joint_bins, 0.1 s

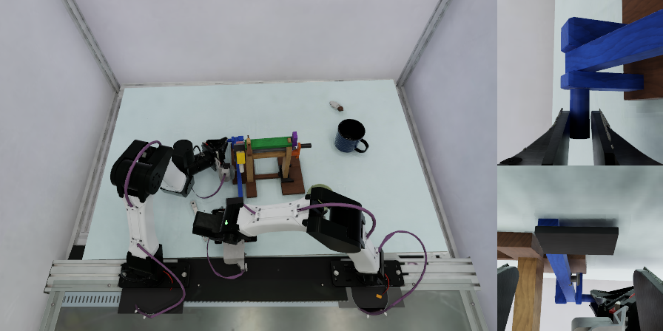R joints 79 118 80 -46 26 -107, 184 73 43, 46 2 -89, -6 100 -1, 71. L joints -15 119 38 68 39 83, 429 109 58, 57 -80 -18, -33 -2 -94, 12. Camera -185 7 961, 50 2 -87, 0 -100 -3

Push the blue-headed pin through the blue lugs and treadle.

128 128 128 128 128 128 212 127 128 128 128 128 128 79
